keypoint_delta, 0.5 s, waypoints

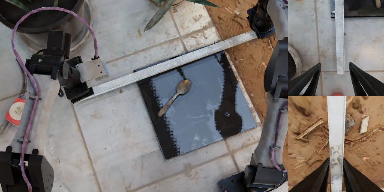R 376 1090 492, 16 99 2, 37 -5 -93, 29. L -168 1018 296, 30 95 12, 36 0 -93, 65. Camera 1103, 0 97 24, 100 0 0

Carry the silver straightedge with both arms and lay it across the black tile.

R497505500508498478487502531 L516548492505498494500501502
